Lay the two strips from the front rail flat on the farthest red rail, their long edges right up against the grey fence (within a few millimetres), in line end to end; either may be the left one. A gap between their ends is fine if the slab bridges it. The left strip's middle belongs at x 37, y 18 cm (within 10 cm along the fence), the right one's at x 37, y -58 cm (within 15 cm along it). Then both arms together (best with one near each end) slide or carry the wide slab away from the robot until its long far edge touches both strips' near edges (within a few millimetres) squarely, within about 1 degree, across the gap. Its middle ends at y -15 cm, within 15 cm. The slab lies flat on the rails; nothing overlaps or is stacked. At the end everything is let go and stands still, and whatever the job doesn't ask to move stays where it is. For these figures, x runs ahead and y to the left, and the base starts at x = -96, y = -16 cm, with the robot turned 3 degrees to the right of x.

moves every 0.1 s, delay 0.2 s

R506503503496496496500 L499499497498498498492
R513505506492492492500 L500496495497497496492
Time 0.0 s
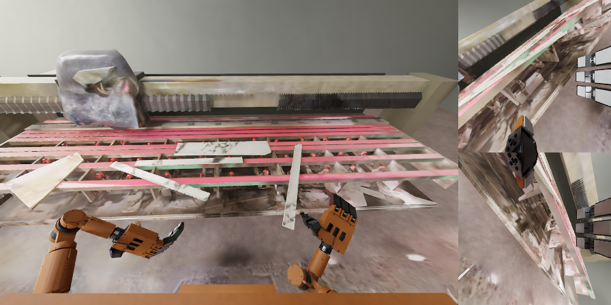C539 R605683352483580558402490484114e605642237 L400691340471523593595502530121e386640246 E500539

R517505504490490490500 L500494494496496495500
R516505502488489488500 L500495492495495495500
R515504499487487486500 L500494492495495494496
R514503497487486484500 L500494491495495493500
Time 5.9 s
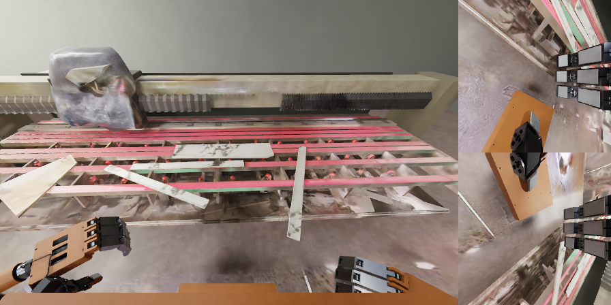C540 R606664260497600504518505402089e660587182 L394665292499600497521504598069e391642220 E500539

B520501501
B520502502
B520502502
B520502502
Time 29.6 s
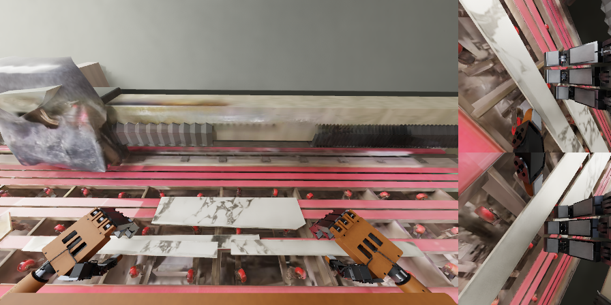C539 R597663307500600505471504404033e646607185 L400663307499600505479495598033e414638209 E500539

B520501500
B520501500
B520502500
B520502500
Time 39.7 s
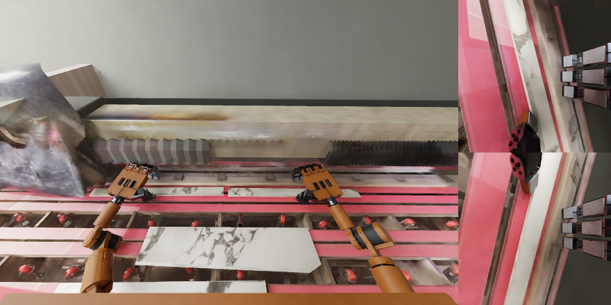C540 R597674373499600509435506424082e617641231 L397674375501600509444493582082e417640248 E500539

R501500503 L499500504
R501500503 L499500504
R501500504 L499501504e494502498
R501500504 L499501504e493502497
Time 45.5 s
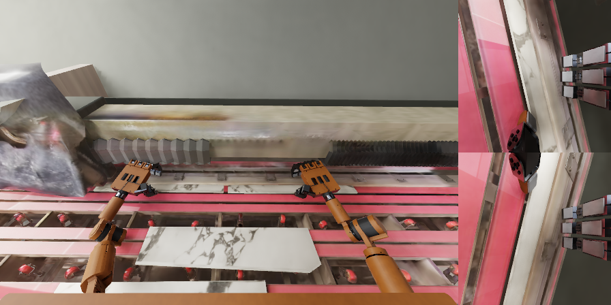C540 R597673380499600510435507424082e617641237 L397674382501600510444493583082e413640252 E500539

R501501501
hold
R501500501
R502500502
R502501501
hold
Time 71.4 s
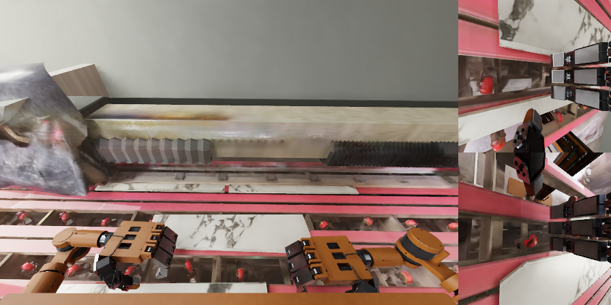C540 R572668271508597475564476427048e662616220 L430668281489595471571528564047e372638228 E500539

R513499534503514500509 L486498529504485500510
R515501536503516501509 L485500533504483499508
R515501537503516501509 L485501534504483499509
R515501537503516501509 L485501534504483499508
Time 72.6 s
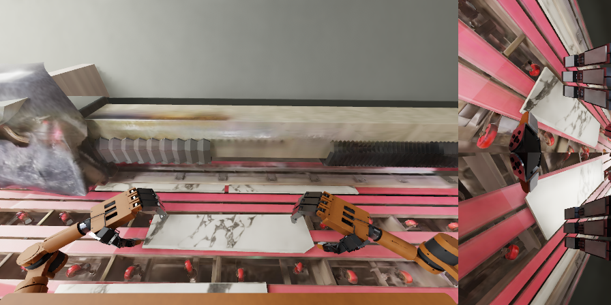C540 R589666314493599489507489401088e660616213 L412666318506599486517512598087e381641223 E500539

R514501537503516501507 L485501534505483499508
R514501537504516501509 L485501533505483499509
R513501537504516501508 L485502533504484499509
R508504528502512501506 L491505526503487499505
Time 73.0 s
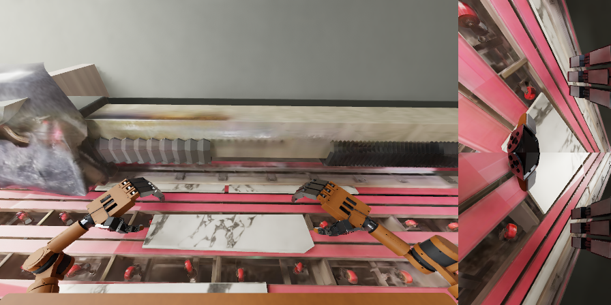C540 R596667333490599497479495402106e653622213 L405666335510599497488504599106e393643226 E500539

R504508520501509501500 L496507519502491499500
R500508511501505501500 L500507509501495499500
R497507503 L502506503
R498503500 L502503501
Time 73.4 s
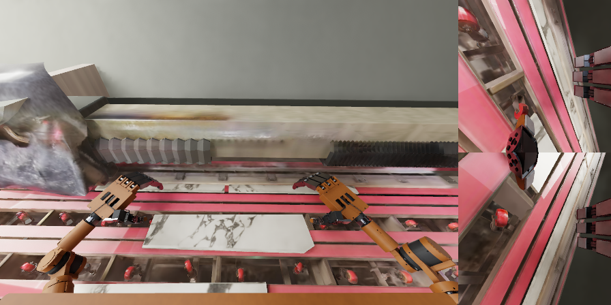C540 R599669344489599502463498407114e645628214 L401669345511599503471500596114e401644229 E500539

hold
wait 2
R499502500 L500503499
R497505500 L501507498499501500500
R497507500 L502509498
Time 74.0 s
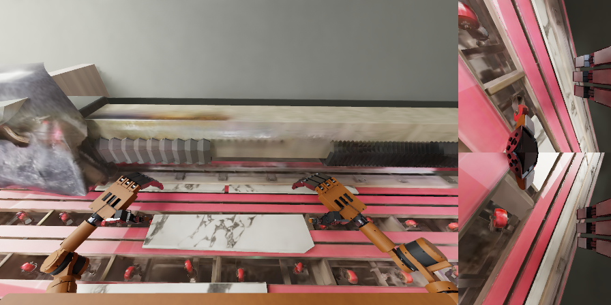C540 R599670344488599502463498407114e643629215 L401670345511599503470500595115e403644229 E500539

R498507501 L502509498
R498507501 L502508499
R498507500 L502507500
R498506500 L501505500
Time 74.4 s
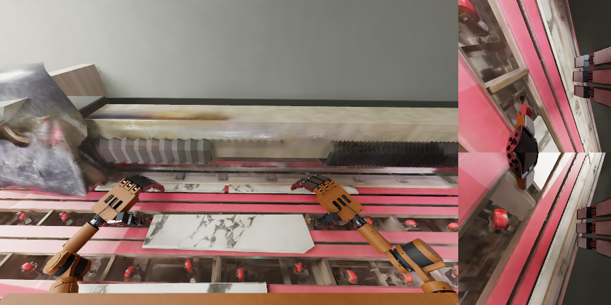C540 R598673344488599502462498407114e642630215 L402674345511599502471501596115e403644229 E500539

R499505500 L501504500
R499502500 L500502500
hold
R500500500 L500500500500500500500
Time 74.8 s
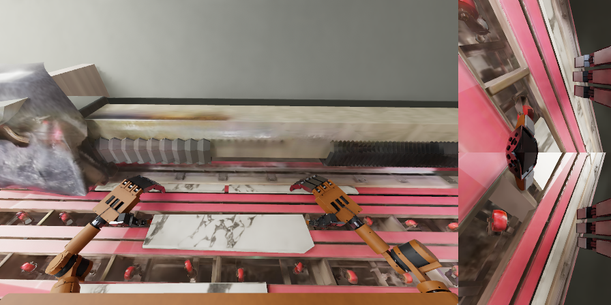C540 R597675344488599503463498407114e640631216 L402675345510599503471500596115e403644229 E500539

B500500500
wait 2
R499499500 L502500500
R499498499 L504500500499500498500
R499499499 L505500500
R497500500 L504500500
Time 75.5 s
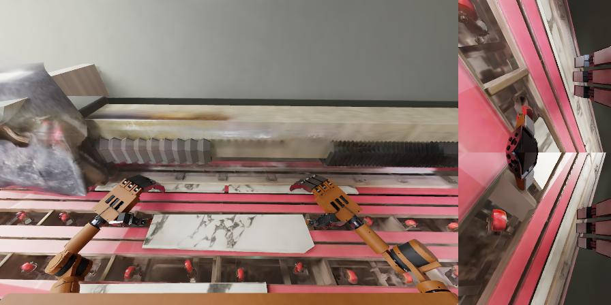C540 R597675345488599503463498407114e640631216 L402674345510599503471500596115e403644229 E500539

R497500500 L505500500
R497499500 L505500500
R497499500 L505500500
R497499500 L505501500
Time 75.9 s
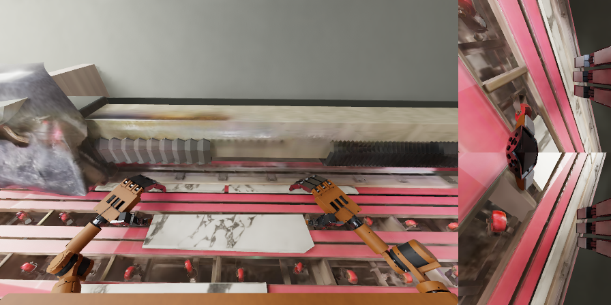C540 R596675345488599503462498407114e640631216 L404674345511599502471501596115e404644229 E500539

R497500499 L505501500
R497500499 L504500500
R498500500 L503500500
hold
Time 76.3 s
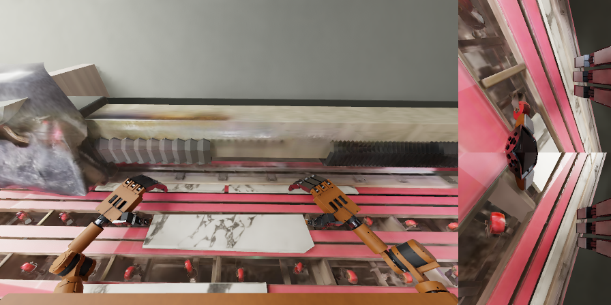C540 R596674345489599503462498407114e640631216 L405674345511599503471501596115e405644229 E500539

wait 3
R498499500
R497499500 L502500499
R497499500 L504500499
R497498499500500501500 L504500500
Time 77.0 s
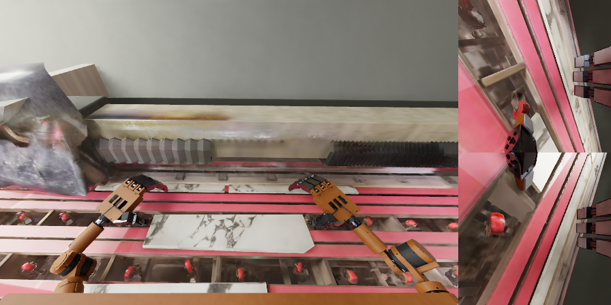C540 R595675345489599503462498407114e639631216 L406674345511599503471501596115e406643229 E500539

R496498499 L504500500
R496498499 L504499499
R497497500 L504498499
R496497500 L504497499
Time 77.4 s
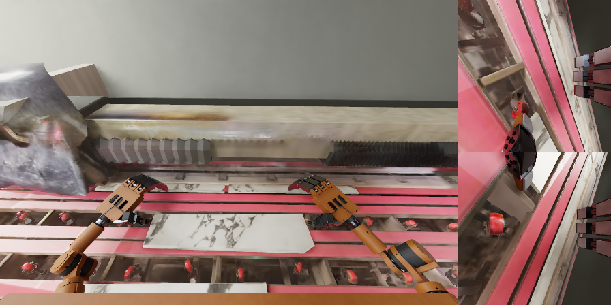C540 R595674345490599503462499408114e639631215 L406674346510599503470500595115e406643229 E500539

R496496499 L504497499
R496496499 L505497499
R495496499 L505497499
R495496499 L505497499
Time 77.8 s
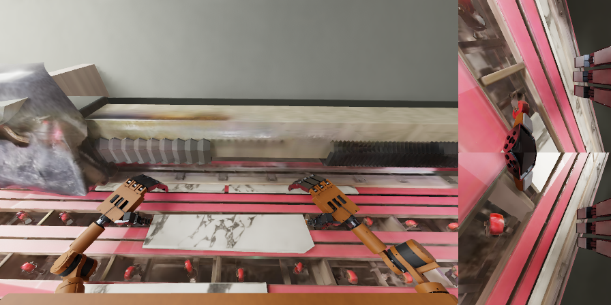C540 R595674345492600503461500408114e639631215 L406674345508600503469500595115e407643228 E500539

R496497499 L505497498
R497498498 L504498498
R496498498 L504499499
R496498499 L505498499
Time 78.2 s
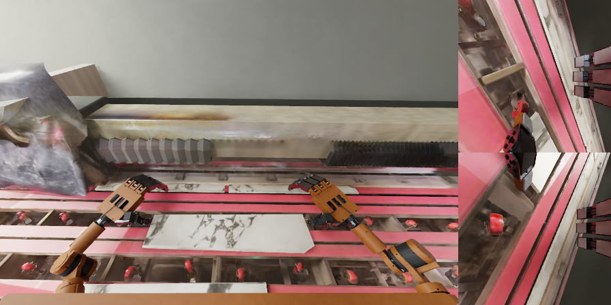C540 R595674345492600503461500408114e640631215 L407674345507600503469499595115e407643228 E500539

R496498499 L504498498
R496497499 L504499498
R497498499 L505498499
R497498498 L504498499
R496497498 L504499498
R496498499499499503500 L505498499499502498500
R495497500499499503500 L505497500499502498500
R495496501499499503500 L506497500499502497500
R495496501499499503500 L507497500499502497500
R494496501499499503500 L507497501499501497500
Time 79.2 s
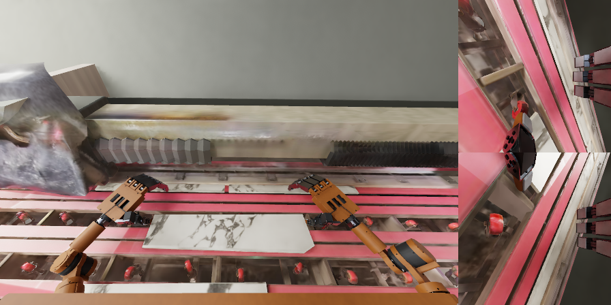C540 R595674345492600503461500408114e640631215 L407674346507600503470500595115e407643228 E500539

R495497501499499503500 L506497501499501497500
R495497501499500503500 L505497502499502497500
R495497502499500503500 L506498503499502497500
R496497503499499503500 L506498503
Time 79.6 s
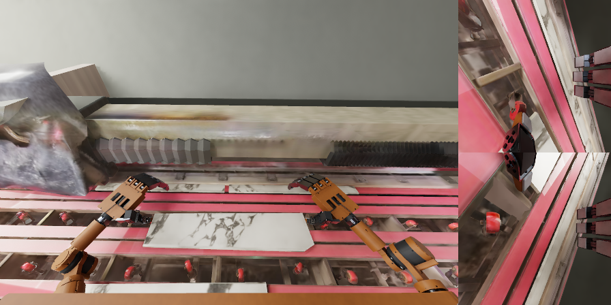C540 R595673346492600503461500408114e640631216 L407673347508600503470500595115e406643229 E500539

R496497502499499503500 L505498503
R495497502499499503500 L505498503
R495497502499499503500 L505498503
R495497503499499503500 L505498503
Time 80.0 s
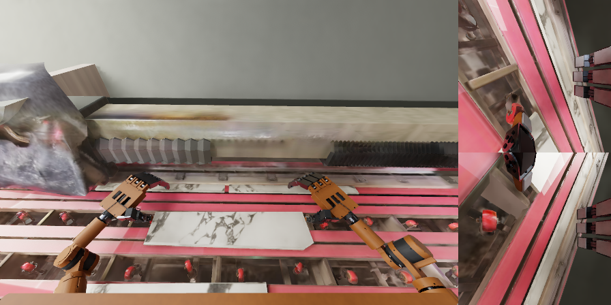C540 R595673348492600503461499408114e640631218 L407673349508600502471500596115e406643231 E500539

R495497503499499503500 L505498503
R495497502499499503500 L505498502
R495497502499499503500 L505498502
R496497502499499503500 L505498503
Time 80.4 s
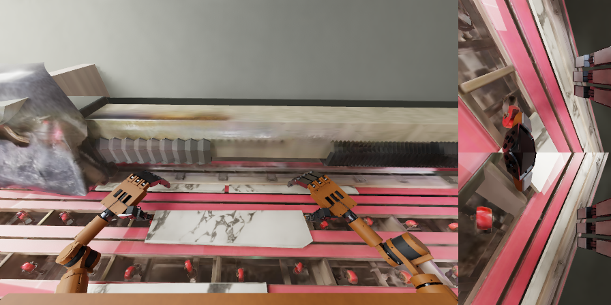C540 R595673350492600503461500408114e640632219 L407673351508600502471500596115e405643233 E500539

R496497502499500503500 L505498503
R496498503499500503500 L505498503
R495498503499499503500 L505498504
R495497503 L505498504
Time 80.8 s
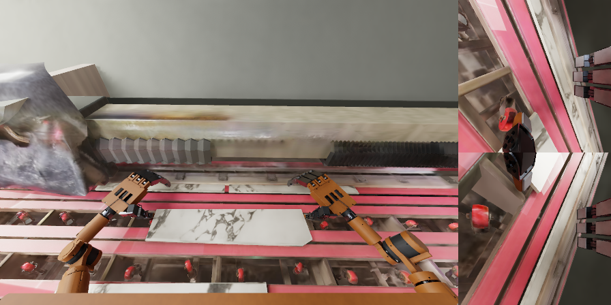C540 R595673351492600503460499408114e640632221 L407673353508600502471500596115e405643235 E500539

R495497503 L505498503
R496497503 L505498504
R496498503 L505498504
R495497503 L505498504
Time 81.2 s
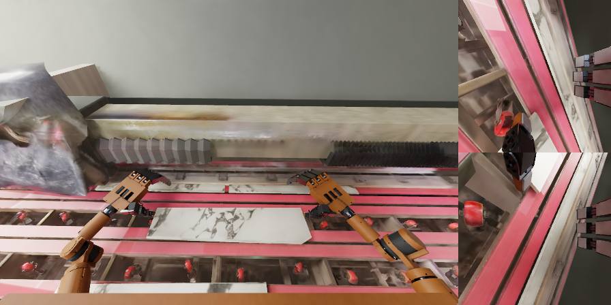C540 R595673353491600503460499408114e640632223 L407673355508600502471500596115e405643236 E500539

R495497503 L505498504
R495497503 L505498504
R495497503 L505498504
R495498503 L505498504
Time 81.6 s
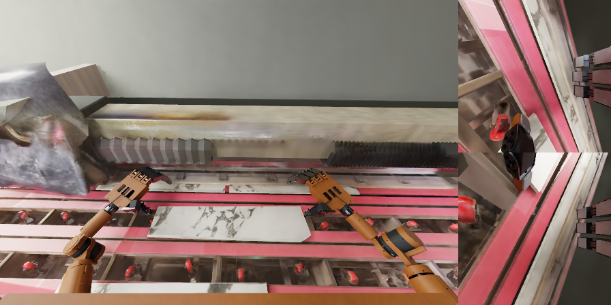C540 R596673356492600503460499408114e640633225 L408673358509600502471500596115e404643239 E500539

R495498503 L505498504
R495497503 L505498504
R496497503 L505498504499502498500
R496497503 L505498504499502498500
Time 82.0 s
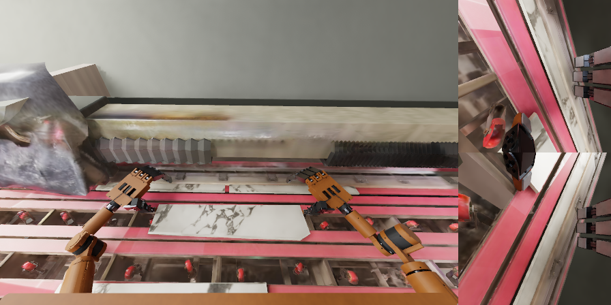C540 R595673357491600502460499408114e640633227 L408673360508600502471500596115e404643241 E500539

R496498503 L505498503
R496498504 L505498503
R496498504 L506498504499501498500
R497499504500500501500 L506498504499502497500
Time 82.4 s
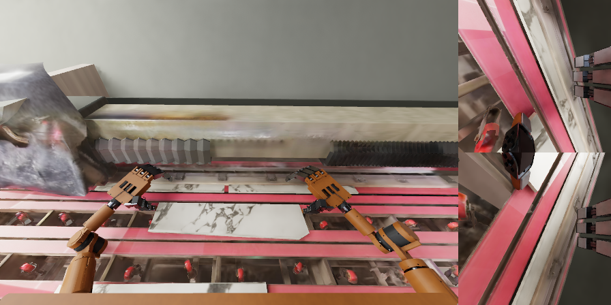C540 R595673359489599502461498408114e639633228 L407673363508600503471500596115e403643243 E500539

R497499504 L506498503499502497500
R497499504 L506498503499501497500
R498499505 L506498503499501497500
R498499505 L506498503499502497500
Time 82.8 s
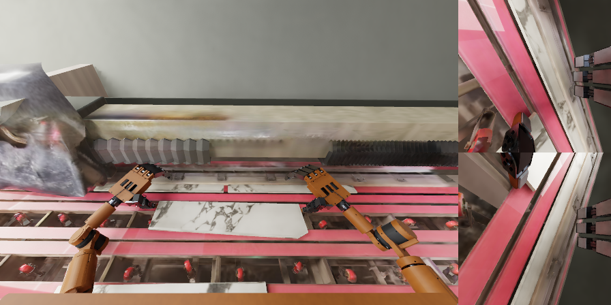C540 R594672361488599502461497408114e639633230 L407673365507600503471499596115e402642246 E500539

R498499504 L507498502499502497500
R500500500 L500500500500500500500 B500500500
R500500500 L500500500
R502497498 L499500499
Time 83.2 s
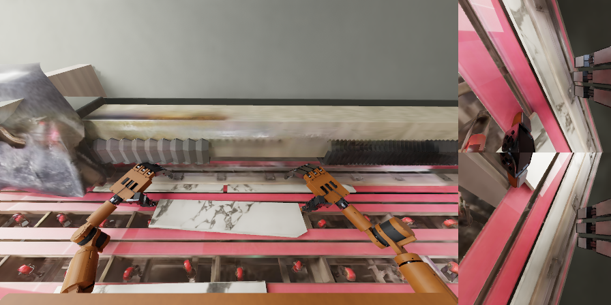C540 R594672362488599502461497408114e639633232 L406673367507600504471498596115e402642248 E500539

R505495494 L495499498
R503497494 L497499498
R501499498 L500499494
L501499494
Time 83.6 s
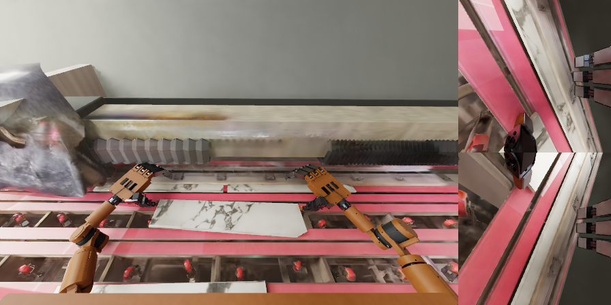C540 R594671361487599502462497408114e640633231 L406673367508600503472500596114e401642248 E500539

L501499498
hold
hold
hold
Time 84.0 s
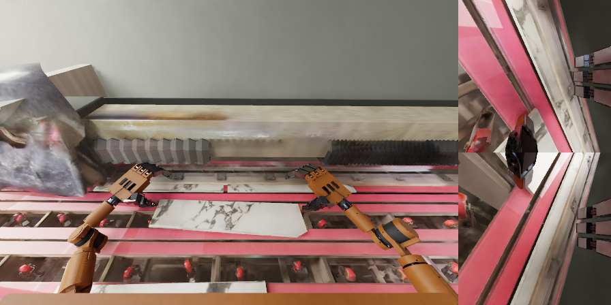C540 R594670361486599502462496407114e640633230 L406672365510599502473500596115e401642247 E500539

R503501500500501499500 L498501500
R506503500501503498500 L497502501500502499500
R506505500501503498500 L497502501
R504506500 L496502501500501499500
R502505500 L498504500
R500504500 L499504500
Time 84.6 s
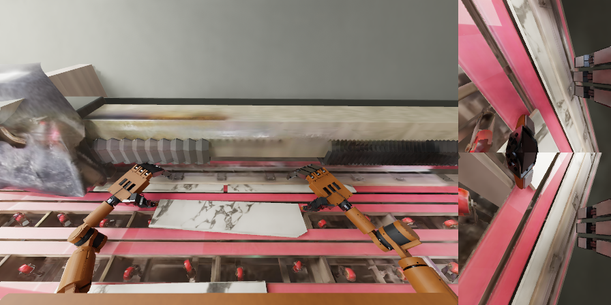C540 R596672361489599503459498409114e639633229 L406673365512599502475501597115e399642248 E500539

R499503500 L499503501
R500503500 L499503501
L499503500
L499502500
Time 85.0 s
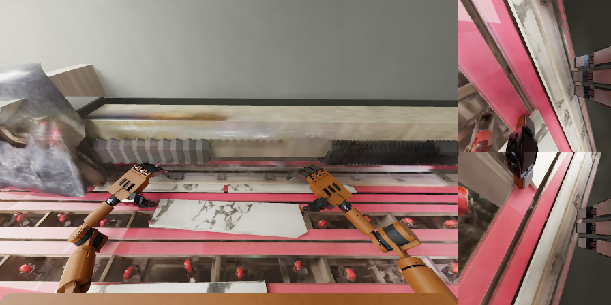C540 R597673361488599503459498409114e638634229 L406673366514599502475502597115e399641249 E500539

L499502501
L499502501
L499502500
L498502500
L498502501
L499502501
R500500500 L499500500
R500498500 L499499500
R500498499 L500498500
R499498498 L501498500
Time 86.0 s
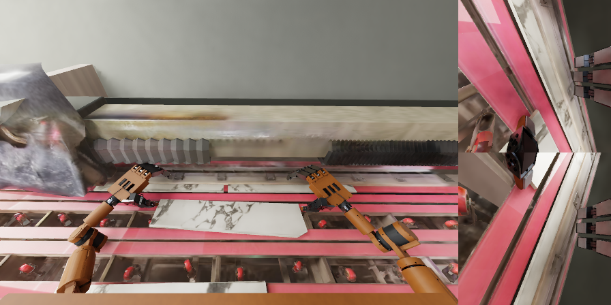C540 R597673361488599503459498409114e638634229 L405673366514599502475501597115e399641249 E500539

R497499497 L502500500
R496501496 L504500500
R496501497 L504500500
R496499499 L504500500
